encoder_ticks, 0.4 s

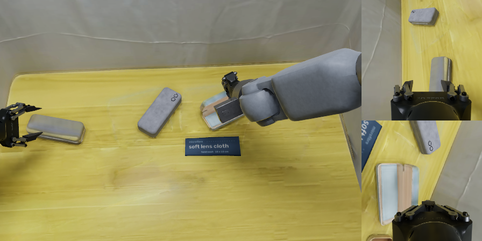R joints 40 53 -127 94 40 -27 10, 617 -323 100, 68 -5 -73, 73 17 66, 0. L joints 8 -42 42 -65 3 -22 41, 664 181 124, 39 -59 -71, -70 30 -64, 64. Camera 90 0 1012, 44 -16 -88, -35 -94 0
2505,2655,607,3119,2503,1744,2162,0,2141,1566,2526,1307,2087,1798,2517,64

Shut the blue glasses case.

2482,2637,592,3148,2500,1729,2211,0,2141,1566,2526,1307,2087,1798,2517,64
